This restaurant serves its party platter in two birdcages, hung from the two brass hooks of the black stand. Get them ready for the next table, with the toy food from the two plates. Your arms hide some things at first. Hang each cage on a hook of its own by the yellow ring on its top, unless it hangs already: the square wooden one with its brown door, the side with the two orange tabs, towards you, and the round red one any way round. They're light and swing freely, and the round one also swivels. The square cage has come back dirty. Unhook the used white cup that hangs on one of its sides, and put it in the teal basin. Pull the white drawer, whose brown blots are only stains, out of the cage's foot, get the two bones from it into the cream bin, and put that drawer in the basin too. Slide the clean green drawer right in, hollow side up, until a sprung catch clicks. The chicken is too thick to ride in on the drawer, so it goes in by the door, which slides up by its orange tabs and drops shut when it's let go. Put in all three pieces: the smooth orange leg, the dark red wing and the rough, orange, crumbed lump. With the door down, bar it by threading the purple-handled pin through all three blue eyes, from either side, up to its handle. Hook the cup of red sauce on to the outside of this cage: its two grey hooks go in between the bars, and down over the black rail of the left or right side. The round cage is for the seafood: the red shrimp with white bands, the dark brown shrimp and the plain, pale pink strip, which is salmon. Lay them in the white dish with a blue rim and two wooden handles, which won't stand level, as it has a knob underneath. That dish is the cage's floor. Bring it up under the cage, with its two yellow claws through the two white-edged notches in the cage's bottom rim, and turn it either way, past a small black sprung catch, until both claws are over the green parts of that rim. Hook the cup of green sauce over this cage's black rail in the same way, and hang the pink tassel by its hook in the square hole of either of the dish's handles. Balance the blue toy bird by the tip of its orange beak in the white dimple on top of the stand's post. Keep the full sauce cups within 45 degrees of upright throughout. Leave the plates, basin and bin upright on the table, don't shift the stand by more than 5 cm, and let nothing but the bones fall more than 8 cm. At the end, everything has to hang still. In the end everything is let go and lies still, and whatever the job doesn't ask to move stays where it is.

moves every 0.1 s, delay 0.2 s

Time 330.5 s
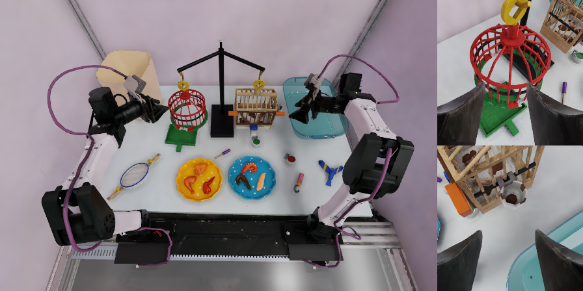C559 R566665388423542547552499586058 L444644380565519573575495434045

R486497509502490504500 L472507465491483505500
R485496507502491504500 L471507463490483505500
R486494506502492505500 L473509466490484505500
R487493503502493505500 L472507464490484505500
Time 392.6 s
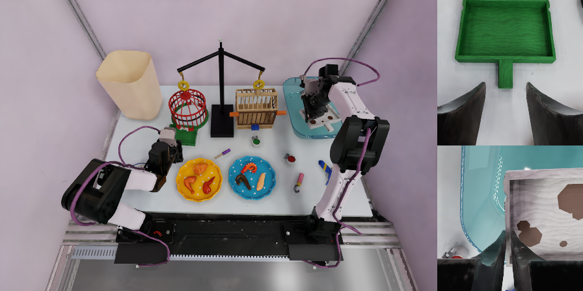C559 R589688393492593536597499525004 L447701368510541590599500489044

R498512524510497502497
R496519519508497503497
R496525513506497503497
R496519513505497503497
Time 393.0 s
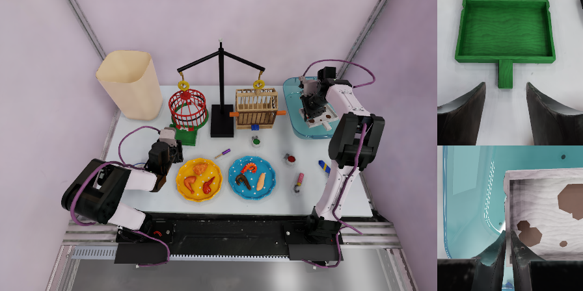C559 R590694398492592539597497526004 L447701368511541590599500489044

R496516512505497503497
R496512513506497503497
R496512511505497503497
R496511510504497503497
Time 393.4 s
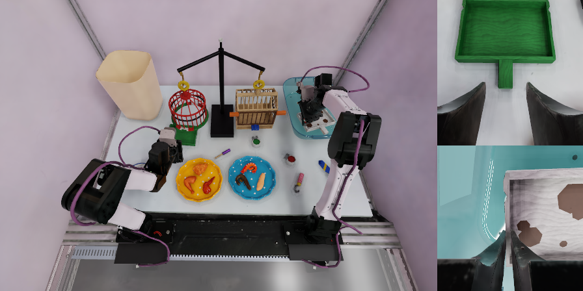C559 R590701398492592538596498526004 L447701368511541590599500489044

R496510510504498503497
R496509509504498503497
R496509507504498503497
R496508508504498503497
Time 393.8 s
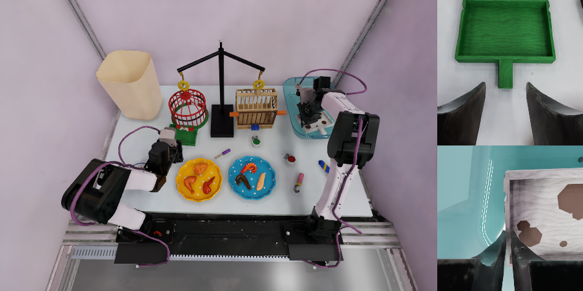C559 R590704398492592538596498526004 L447701368511541590599500489044

R496507508503498503497
R496506507503498503497
R496505506503498503497
R496503506503498503497
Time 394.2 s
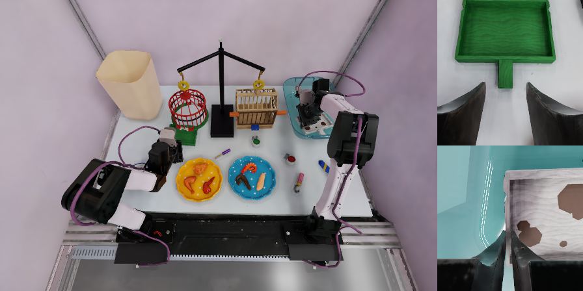C559 R590706398492592539596498526004 L447701368511541590599500489044

R496502506502498503497
R496501506502498503497
R496501506502498503497
R496501506502498503497
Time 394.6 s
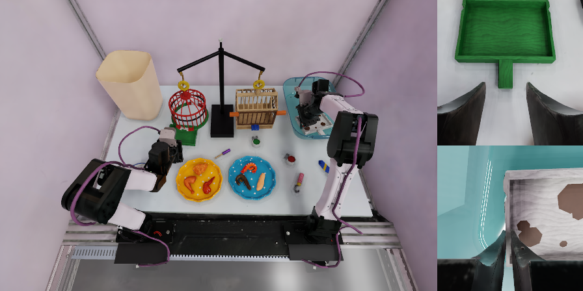C559 R590707398492592539596498527004 L447701368511541590599500489044

R497499505502499502497
R498498505502499502497
R500496504
R500496504
